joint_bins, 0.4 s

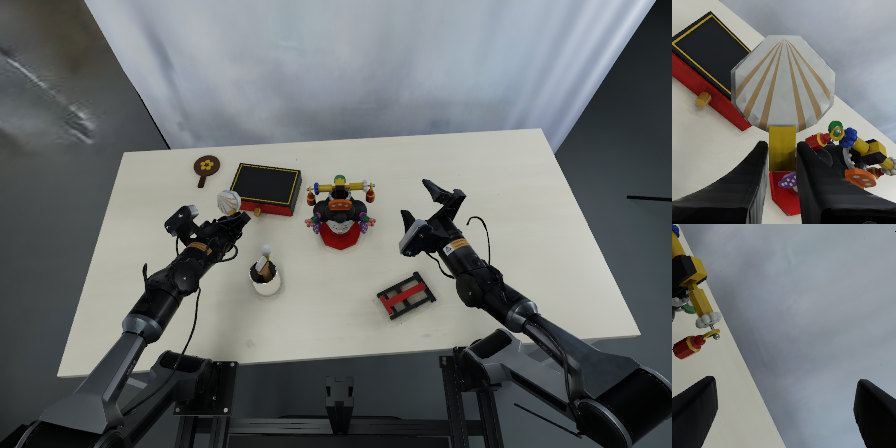R joints 27 55 -20 19 -23 -74, 290 -181 281, 94 32 -15, 29 -45 84, 77. L joints -12 53 -28 -37 10 -10, 288 205 245, 84 -27 -47, 12 -75 65, 14. Camera -161 4 934, 53 -2 -85, -5 -100 -1

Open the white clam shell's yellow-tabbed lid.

125 128 129 121 129 134 196 128 136 112 124 115 110 0
